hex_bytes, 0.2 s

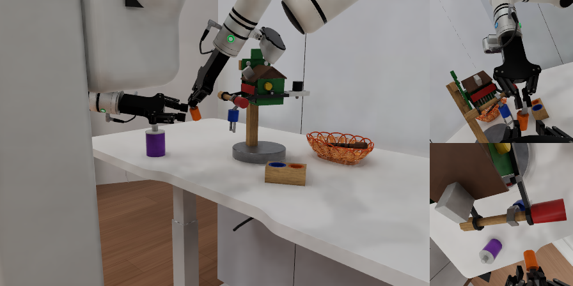R -48 113 870, -49 81 33, 6 40 -91, 10. L -78 143 883, 99 15 -4, -10 44 -89, 31. Camera 282, 0 24 97, 100 0 0

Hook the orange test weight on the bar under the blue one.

800800800800800800FFF80B7E48797F27E4816870
